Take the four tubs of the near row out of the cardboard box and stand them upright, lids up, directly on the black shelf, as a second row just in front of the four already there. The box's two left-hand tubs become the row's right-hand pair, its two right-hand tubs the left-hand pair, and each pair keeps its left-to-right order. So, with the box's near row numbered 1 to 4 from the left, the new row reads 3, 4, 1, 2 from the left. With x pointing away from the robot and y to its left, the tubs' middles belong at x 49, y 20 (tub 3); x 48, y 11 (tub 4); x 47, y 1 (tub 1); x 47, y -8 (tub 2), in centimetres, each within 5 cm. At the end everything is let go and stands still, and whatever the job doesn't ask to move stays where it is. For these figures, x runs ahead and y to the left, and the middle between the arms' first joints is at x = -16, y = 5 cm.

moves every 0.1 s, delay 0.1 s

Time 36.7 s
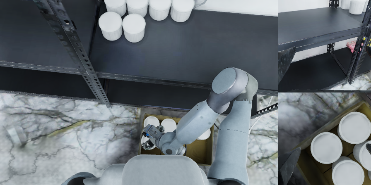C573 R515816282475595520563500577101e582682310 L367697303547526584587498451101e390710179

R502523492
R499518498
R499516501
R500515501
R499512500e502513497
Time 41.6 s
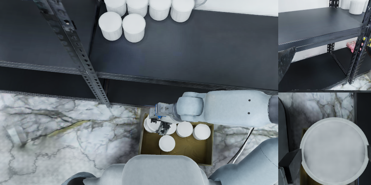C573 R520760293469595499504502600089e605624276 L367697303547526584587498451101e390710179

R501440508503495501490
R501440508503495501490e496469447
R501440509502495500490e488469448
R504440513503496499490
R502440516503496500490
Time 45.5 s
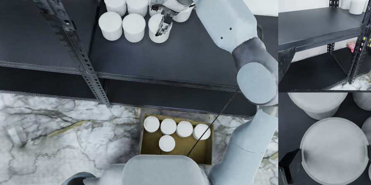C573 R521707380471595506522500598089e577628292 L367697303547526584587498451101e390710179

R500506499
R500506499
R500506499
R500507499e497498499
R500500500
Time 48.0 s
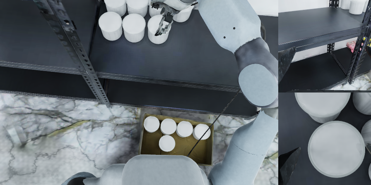C573 R520701378466594507522501598101e578624289 L367697303547526584587498451101e390710179

R505489463
R503494460e511476470
R506497462e508477469
R511501463499500498500
R510503462
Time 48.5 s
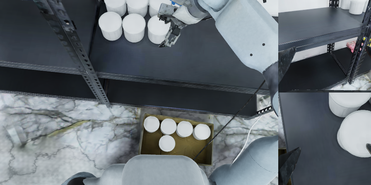C573 R523696362462592508522500598101e589614274 L367697303547526584587498451101e390710179

R509504462500500498500
R509504462e503481465
R508504461e497479464
R511506463
R510507463499501498500
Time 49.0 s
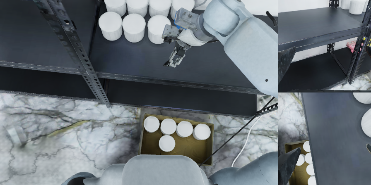C573 R526697343463593508522500598101e593607258 L367697303547526584587498451101e390710179

R509507463e499487467
R508508463e495486465
R511510464
R510511464
R508513465500500499500e497493470
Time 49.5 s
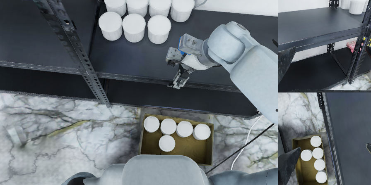C573 R530701325465593508523500597101e594602243 L367697303547526584587498451101e390710179

R507516465e492492470
R509518466499501497500
R508523470499504497500
R507527474499508497500
R507530474498509496500e484494484
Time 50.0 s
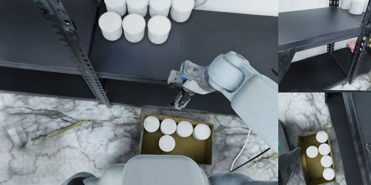C573 R532710310467594509527500596101e593600231 L367697303547526584587498451101e390710179

R506532480498508496500e479493493
R506535486499508496500
R506537487498508496500
R506538488497508496500
R505538491497508496500
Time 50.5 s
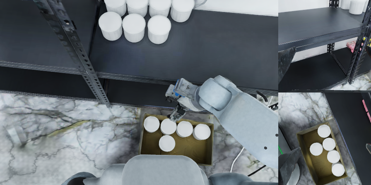C573 R534726303474596512542500591101e586598231 L367697303547526584587498451101e390710179

R505538491498508496500e496503530
R504538493498508497500e502507536
R502538492497508498500
R502538494497508497500
R504538494496508496500e501515546
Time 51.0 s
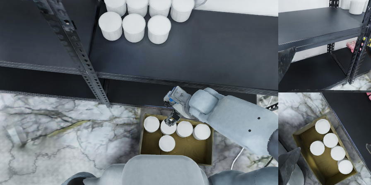C573 R535745301480597514557500582101e583600247 L367697303547526584587498451101e390710179

R504538495497508497500e510521549
R500537494497508498500
R501538492497507498500
R503538492497507498500e506529545
R504537492497507498500e515535546
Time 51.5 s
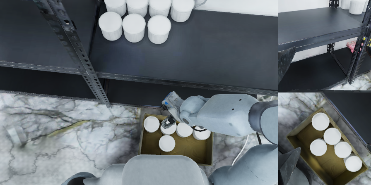C573 R537764299487598513569500573101e582609269 L367697303547526584587498451101e390710179

R500536490498504500500
R500536490
R504537489499500500500e510539535
R505537487500500501500e516544534
R501536485
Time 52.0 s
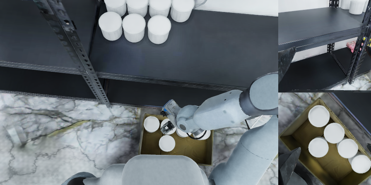C573 R538782296488598513572500569101e586626288 L367697303547526584587498451101e390710179

R503535482
R504535481500500500500e506544525
R504534482e511548523
R503534479499500502500
R502533481
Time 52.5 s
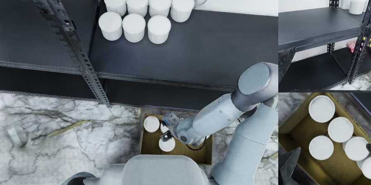C573 R539799288486598515572500569101e590648301 L367697303547526584587498451101e390710179

R506534481500501500500
R504533480e504550512
R504535480500500500500e509551508
R502535483
R502532486500500501500
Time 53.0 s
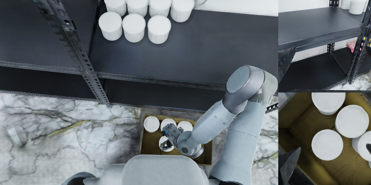C573 R540815279484597516573500569101e591670307 L367697303547526584587498451101e390710179

R502521491
R502518495e508524498
R500518499e509523497
R501517499
R500514500
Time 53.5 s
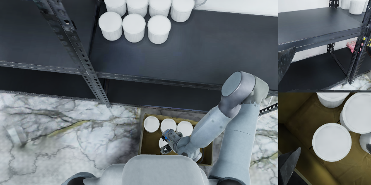C573 R540826275484597516573501569101e592684308 L367697303547526584587498451101e390710179

R500511501
R499509501
R499507500
R499506500
R499506500501499501500
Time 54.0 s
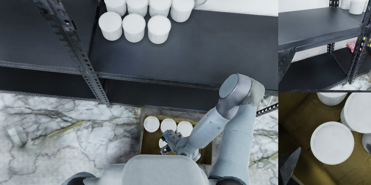C573 R541831275484597516573501568101e591689308 L367697303547526584587498451101e390710179

R499506500e503508498
R500506499
R500504501
R500502502
hold
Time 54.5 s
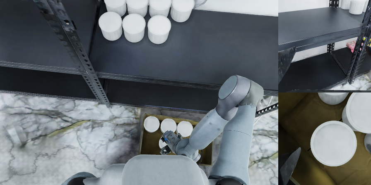C573 R541833275483597517573501569101e591692307 L367697303547526584587498451101e390710179

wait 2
R501512500
R502523500
R501532500
R500536501
R499527500
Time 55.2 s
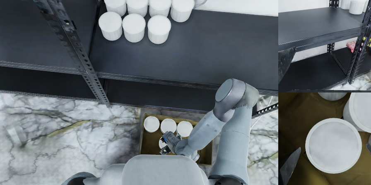C573 R541843275483597517573501569101e591698306 L367697303547526584587498451101e390710179

R499512501500500500460
R498502501500500500460
R498500501500500500460
R499500500500500500460
R499500500500500500460
